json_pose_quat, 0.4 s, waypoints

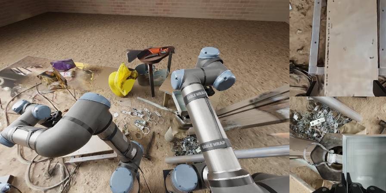R 353 -264 525, 0 0 -100, -8 100 0, 4. L 342 604 301, 4 -26 -97, -99 -12 0, 88. Camera -114 27 1090, 68 -2 -73, -5 -100 -3
{"right": {"position": [0.353, -0.264, 0.525], "rotation": [0.002, 0.041, -0.999, 0.001], "gripper": 0.004}, "left": {"position": [0.342, 0.604, 0.301], "rotation": [0.085, 0.742, -0.658, 0.100], "gripper": 0.088}}

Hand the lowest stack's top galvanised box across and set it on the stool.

{"right": {"position": [0.403, -0.178, 0.508], "rotation": [0.001, 0.377, -0.926, 0.000], "gripper": 0.000}, "left": {"position": [0.342, 0.605, 0.301], "rotation": [0.086, 0.742, -0.657, 0.099]}}
